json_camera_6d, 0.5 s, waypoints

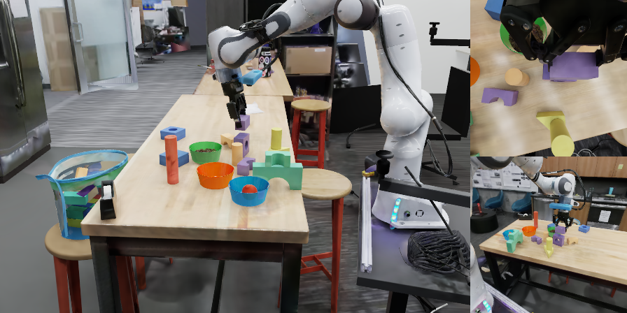R 25 -123 1557, 25 92 31, 29 -38 88, 65. Camera 569, 0 -93 -36
{"arm": {"position": [0.025, -0.123, 1.557], "rotation": [-0.926, 0.128, 0.356, 0.286, -0.379, 0.880], "gripper": 0.065}}

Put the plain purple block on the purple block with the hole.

{"arm": {"position": [0.026, -0.112, 1.549], "rotation": [-0.912, 0.123, 0.392, 0.330, -0.346, 0.878], "gripper": 0.024}}
